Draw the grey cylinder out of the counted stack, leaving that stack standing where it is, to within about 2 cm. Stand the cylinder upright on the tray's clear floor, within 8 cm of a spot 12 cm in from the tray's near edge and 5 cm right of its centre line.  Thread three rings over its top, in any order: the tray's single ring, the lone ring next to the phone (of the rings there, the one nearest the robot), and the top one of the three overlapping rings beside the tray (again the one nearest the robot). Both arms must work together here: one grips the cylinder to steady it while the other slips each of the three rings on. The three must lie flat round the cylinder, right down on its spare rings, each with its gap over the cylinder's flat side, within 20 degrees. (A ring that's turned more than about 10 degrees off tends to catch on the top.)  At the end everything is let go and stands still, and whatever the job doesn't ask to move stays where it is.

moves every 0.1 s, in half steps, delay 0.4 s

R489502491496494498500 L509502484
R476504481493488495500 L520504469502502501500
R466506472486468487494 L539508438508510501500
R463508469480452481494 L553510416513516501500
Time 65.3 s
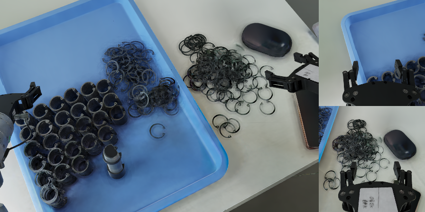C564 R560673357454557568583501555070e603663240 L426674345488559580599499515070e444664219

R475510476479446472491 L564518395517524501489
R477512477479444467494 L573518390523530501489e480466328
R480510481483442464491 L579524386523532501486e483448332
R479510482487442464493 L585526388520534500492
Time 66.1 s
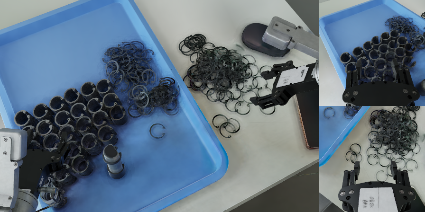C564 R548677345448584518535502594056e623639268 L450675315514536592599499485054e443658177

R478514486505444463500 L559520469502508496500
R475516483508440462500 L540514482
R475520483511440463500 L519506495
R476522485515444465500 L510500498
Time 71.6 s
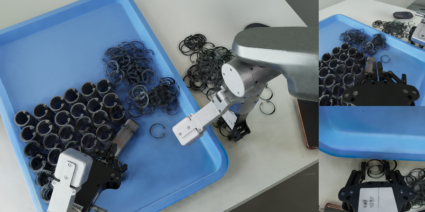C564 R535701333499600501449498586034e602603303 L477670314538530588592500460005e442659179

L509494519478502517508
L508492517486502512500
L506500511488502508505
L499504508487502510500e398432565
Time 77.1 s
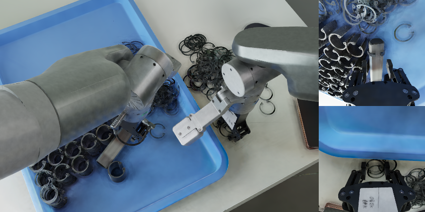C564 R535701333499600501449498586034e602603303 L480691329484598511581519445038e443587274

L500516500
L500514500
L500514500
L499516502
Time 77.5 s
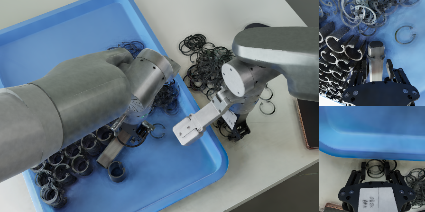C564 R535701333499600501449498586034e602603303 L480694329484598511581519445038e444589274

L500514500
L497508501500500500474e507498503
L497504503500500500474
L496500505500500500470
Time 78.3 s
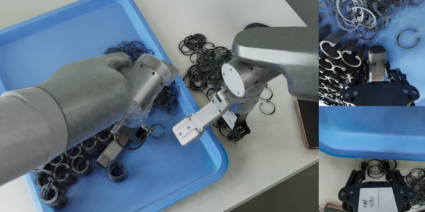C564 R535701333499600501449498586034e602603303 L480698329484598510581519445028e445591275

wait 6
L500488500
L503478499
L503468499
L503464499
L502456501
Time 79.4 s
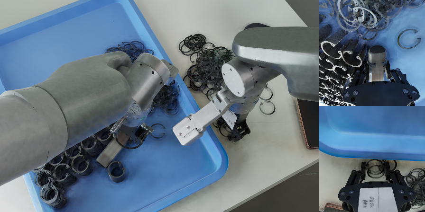C564 R535701333499600501449498586034e602603303 L480697329484598510581519445028e445590275

L502450501
L503442497503500499490
L507438494506498496490
L509444493522494483490
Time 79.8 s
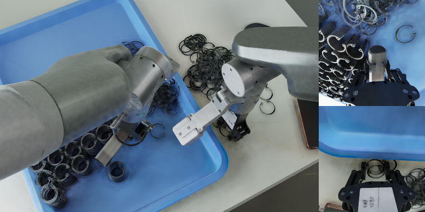C564 R535701333499600501449498586034e602603303 L480691329484598510581519445028e444586274

L509452493536488472490
L507462483542486468490
L510466482546486468490
L512472477546486468490
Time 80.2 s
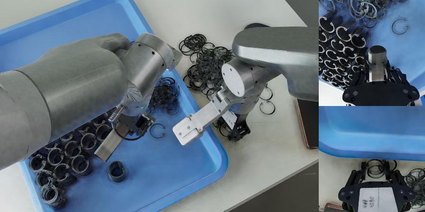C564 R535701333499600501449498586034e602603303 L481681328487598514582519447028e440579271

L513474475548486468490e419548441
L515480470547486472490e433564452
L519486465547484472490
L521490466548486475490
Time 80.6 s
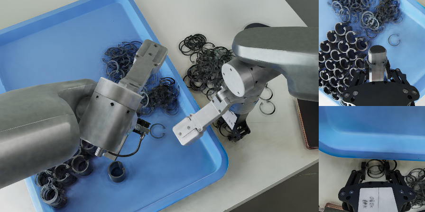C564 R535701333499600501449498586034e602603303 L483673328504589545591515461028e423577260

L519504460544488478490
L518512462540488482490
L518520464537490485490
L520526469533492488490e514614502
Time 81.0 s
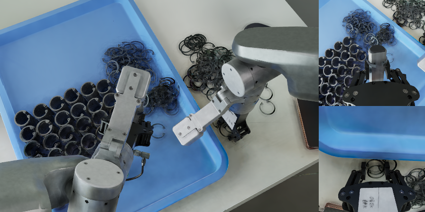C564 R535701333499600501449498586034e602603303 L486666325513563577597510476028e412587252

L514532473531490489490e513624486
L508534477529488488490
L510534481528490490490
L501548483520490493490
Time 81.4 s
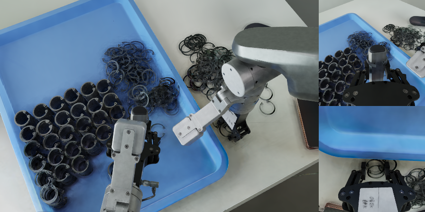C564 R535701333499600501449498586034e602603303 L489664320512532594599504486028e413603253

L497560486510492496490
L501546492505496498490
L504534495e508542460
L503516499e501528468
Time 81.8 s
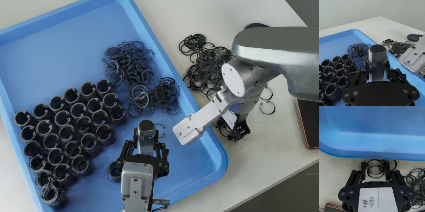C564 R535701333499600501449498586034e602603303 L491669316506506600600500494028e416630245

L494512498
hold
hold
hold
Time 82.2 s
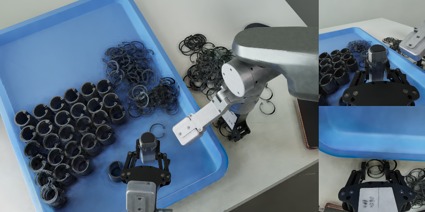C564 R535701333499600501449498586034e602603303 L492675316505504600600499495028e418639239

hold
L499506502
L499514502
L500516500e503522468
L505512498e502528460
L494514498
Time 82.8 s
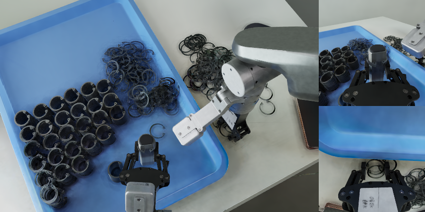C564 R535701333499600501449498586034e602603303 L492677315505504600600499495028e418641236

L496510498
R500488500 L500504500e502516470
R500476500 Le503520462
R498454499 L494506498498498499519
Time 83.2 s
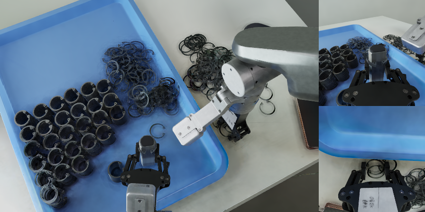C564 R535701333499600501449498586034e602603303 L492679316505504600600499495028e418644232

R497440501e507460499 L496504498498500499519
R481420498498512504490e500454500 L500502500500500500517
R473410493498522504490 L500500500500500500505e504514471
R448408484496530505490 L503508503487502501500e496508468
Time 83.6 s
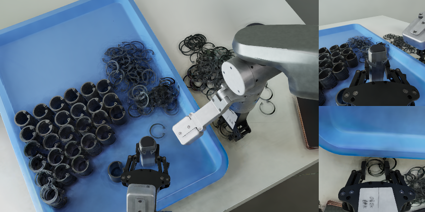C564 R535698333499600501448499586034e602601303 L492680316505504600600499495029e419647228

R432412475495536507490 L496524505471502503500
R423426471495538507490 L501512509475506502500
R419440470497536507490e457484514 L500504511481506503500
R434462476498524506490e462488512 L499502506490502502492
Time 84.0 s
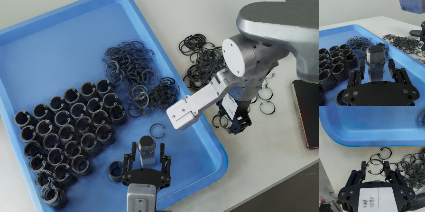C564 R531684331498600499460501591034e602594303 L492680316505506600600499495046e419647225

R457474488501516503490 L500496504497502501492e501504487
R462480488498516504490 L503498503498502499480e503508484
R465480490499516502490 L499498502498500499485
R460480492502516501490 L500500500500500500476
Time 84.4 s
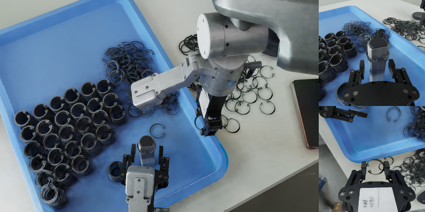C564 R516670324493600495486504599034e595590306 L492684317507523597600500492044e416646224

R457482488502518501490 L500500500500500500482
R447484482501518503490 L502500501500500500473
R441488481501518503490 L502500501500500500473
R441498479501512503490 L502500501500502500473
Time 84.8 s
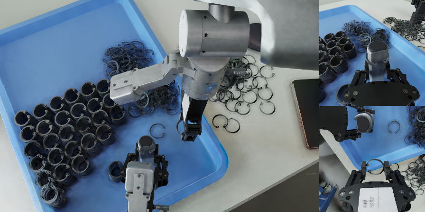C564 R509668321490599494497506600034e588583306 L492684317508524597600500492028e416646223

R446508479
R463514484e455474494
R478514491e465464490 Le502506490
R498506506 Le502506490
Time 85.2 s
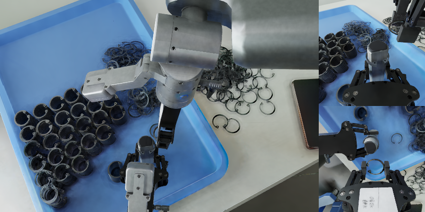C564 R498665317488599495511506599034e579577306 L492684317508524597600500492028e417646222

hold
hold
R497496501
R497496501
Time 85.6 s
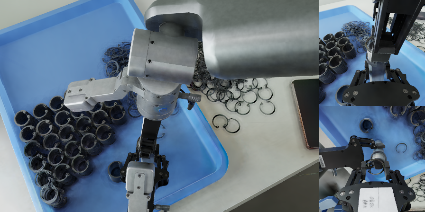C564 R492668314488599495511506599034e572574305 L492684317508524597600500491028e417647222

hold
hold
hold
R498502504
R497506507
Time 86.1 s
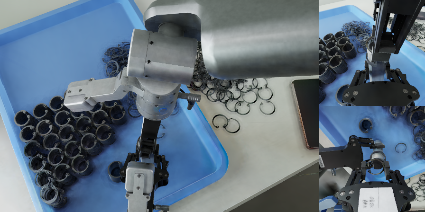C564 R492668314488599495511506599034e571573305 L492684317508524597600500491028e417647221

R498512504e483480493
R500516500e477472488
R506520502
R504524502
R503526499
R503524499e481490494
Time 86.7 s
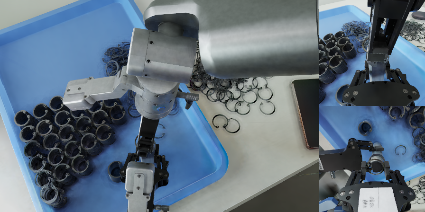C564 R491670315487599495511507599034e570572305 L492684317508524597600500491028e417647221

R503514499e482484492
R504506500
R503506499501498498514
R503506499500498500513
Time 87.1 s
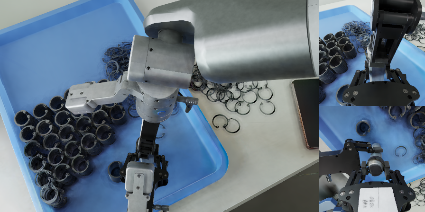C564 R491673315487599495511506599034e568571304 L492684317508524597600500491028e417647221

R503506499500500500510
R504504500
hold
hold
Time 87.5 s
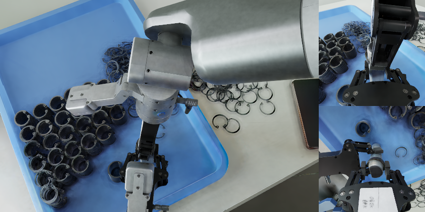C564 R491674315487599496511506599039e566569303 L492684317508524597600500491028e417647221

hold
R501482498
R501462498
R498448504
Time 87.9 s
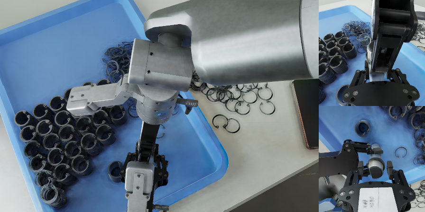C564 R491675315487599496511506599045e566569303 L492684317508524597600500491028e417647221

R497446507500498500500
R498458510500486500500e493466482
R496468514502476501500e488468482
R502476516505466498500
R500480515503460497500
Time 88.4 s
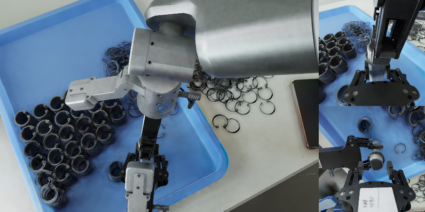C564 R492668315488599495511507599045e567566302 L492684317508524597600500491028e417647221

R500484515503452497500
R502486516503446497500e494502499
R503488519505438498500e499510506
R497490516502432501500
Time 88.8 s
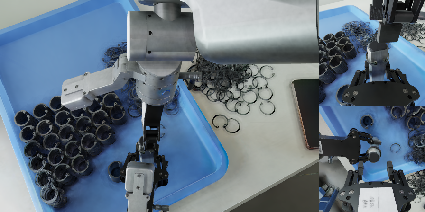C564 R493662317491599492487506599045e565561299 L492684317508524597600500491028e417647221

R501492518503432499500
R504496521505432498500
R504500521504430500500e502520512
R504504521504430500500e506526516
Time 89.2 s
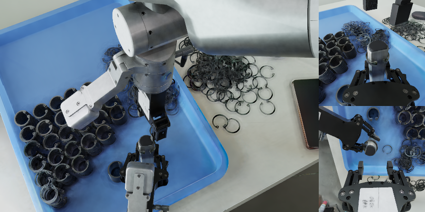C564 R493660320495600492450504586045e564561299 L492684317508524597600500491028e417647221

R500508515501432503500
R500510515504432502500
R500512515504430502500
R499514513503430503500
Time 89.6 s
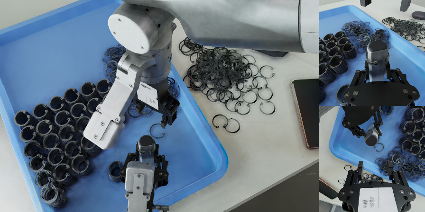C564 R495660324501600495413503550045e562562299 L492684317508524597600500491028e417647221

R499518513503434503500
R502520512503438503500
R503534514501462503500
R502546516499484502500e507546520
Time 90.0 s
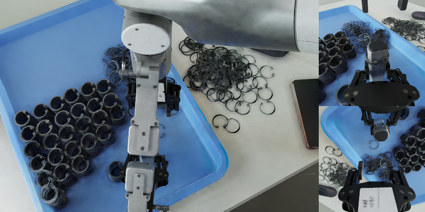C564 R496662327502600498400502500045e563565301 L492684317508524597600500491028e417647221

R504584517e502572527
R503614514
R502618505
R502604501
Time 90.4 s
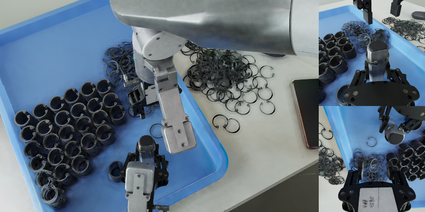C564 R496668330501600501406501465045e563570303 L492684317508524597600500491028e417647221

R497572497e496564509
R497550497e501552507
R493522497
R496506500
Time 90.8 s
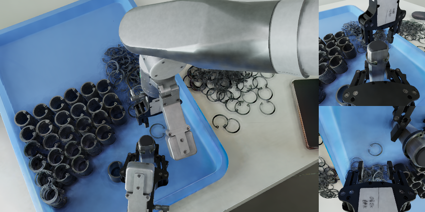C564 R497688334500600500407500464045e562583307 L492684317508524597600500491028e417647221

R495498502
R496498500
R496498500
R496498500
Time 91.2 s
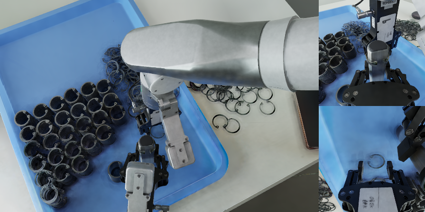C564 R498697333501600500407501464045e561592308 L492684317508524597600500491028e417647221

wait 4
R500508500
R501516498
R501520498
R501520498
R501516498
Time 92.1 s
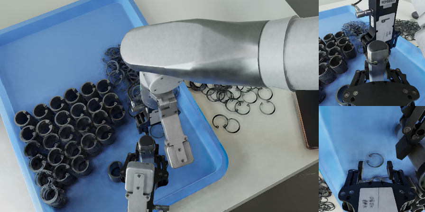C564 R497696333500600500407500464045e561592308 L492684317508524597600500491028e417647221

R503512499
R503508499e506516502
R503506499e506514501
R503506497498500499476
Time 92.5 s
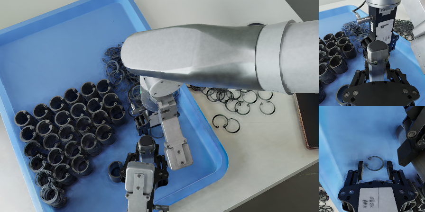C564 R497700333500600500407500464045e561594308 L492684317508524597600500491028e417647221

R503506497498500499475
R502504496500500500483
R502504496500500500488
R502504494498500499488
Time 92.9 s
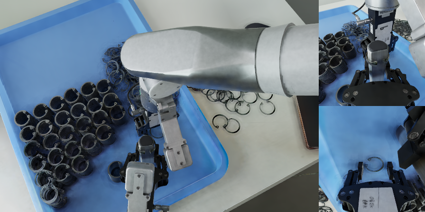C564 R497700333500600500407500464042e561595308 L492684317508524597600500491028e417647221

R502504494498500499488
R502504494
R502504496
R502488496
